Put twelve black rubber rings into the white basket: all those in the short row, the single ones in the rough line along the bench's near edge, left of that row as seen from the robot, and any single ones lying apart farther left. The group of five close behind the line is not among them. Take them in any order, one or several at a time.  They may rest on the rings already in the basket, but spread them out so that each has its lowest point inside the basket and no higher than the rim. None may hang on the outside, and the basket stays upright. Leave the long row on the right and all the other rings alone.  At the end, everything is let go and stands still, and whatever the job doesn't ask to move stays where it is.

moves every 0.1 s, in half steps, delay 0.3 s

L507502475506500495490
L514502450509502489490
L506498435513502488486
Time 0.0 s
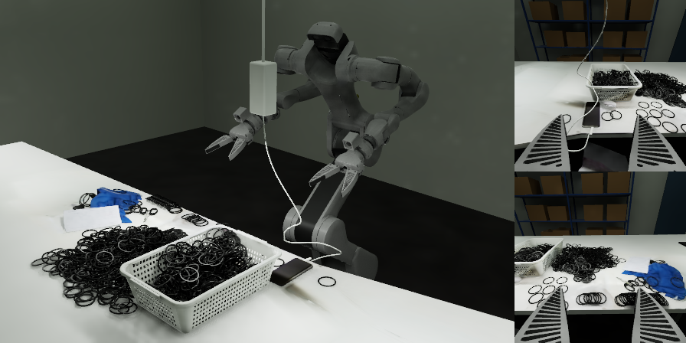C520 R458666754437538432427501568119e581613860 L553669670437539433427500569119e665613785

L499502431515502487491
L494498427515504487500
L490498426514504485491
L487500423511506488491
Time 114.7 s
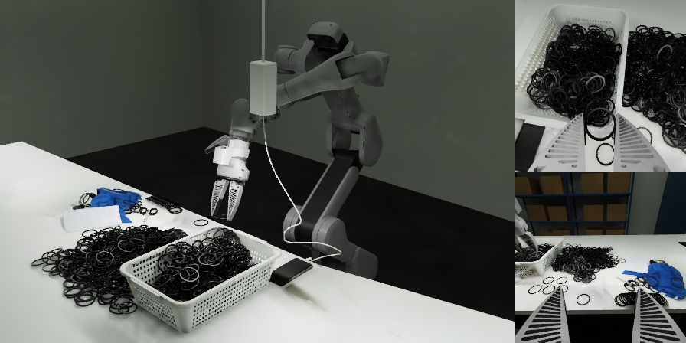C520 R458666754437538432427501568119e581613860 L469680640478589460415503553052e562559673

L524496428496490504500
L524498428496490504500
L525500429496490504500
L526510433496490504500
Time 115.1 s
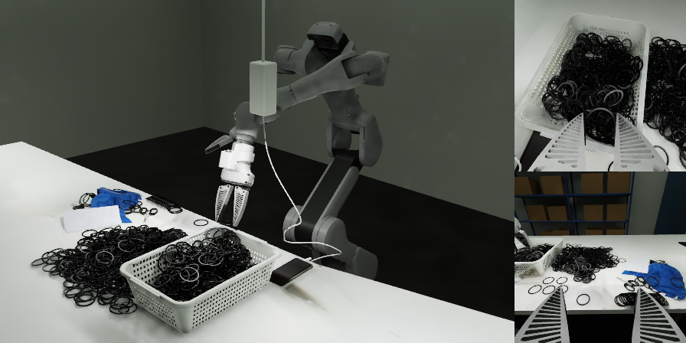C520 R458666754437538432427501568119e581613860 L474679627479587456411502546052e565559671

L526516433497492503500
L516512458
L514520468499496501500
L514528468499496501500
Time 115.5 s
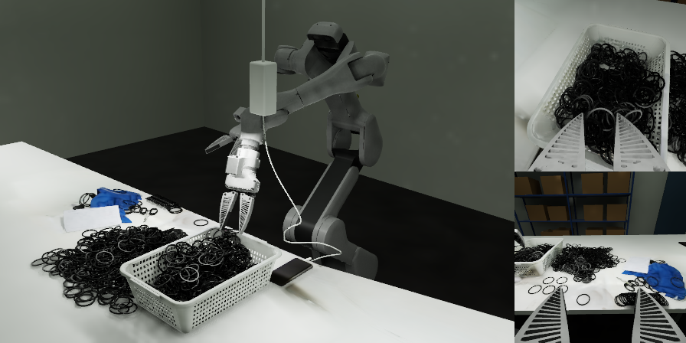C520 R458666754437538432427501568119e581613860 L478680613479586453409500541052e567561669

L517528465497494500500
L510516478
L505516485
L504518486
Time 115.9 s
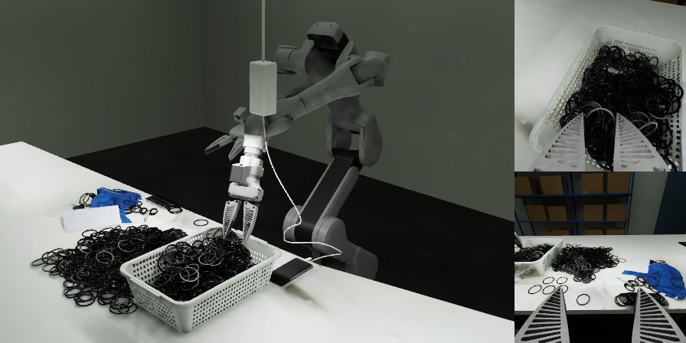C520 R458666754437538432427501568119e581613860 L481684607480585451407500538052e567564668

L505518488
L505516490
L505514493
L503512494
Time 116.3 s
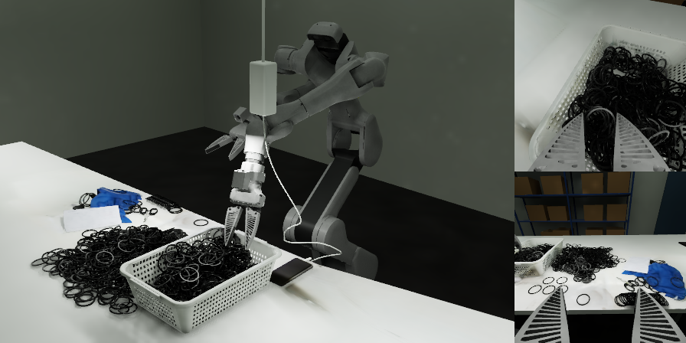C520 R458666754437538432427501568119e581613860 L482687604480585450407500537052e566566668

L502510496
L503512494
L503512494
L503510497
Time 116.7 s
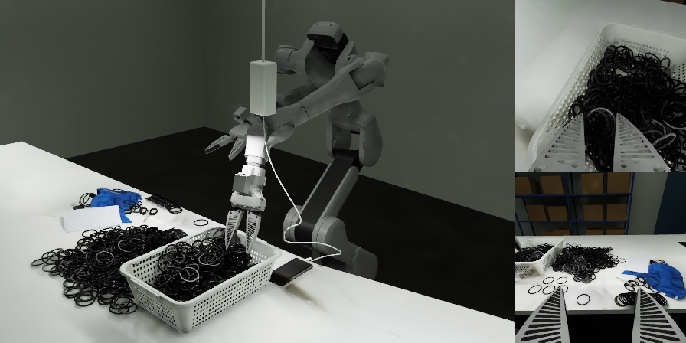C520 R458666754437538432427501568119e581613860 L482689603480585450407500537052e566567668

L501506499
hold
hold
hold
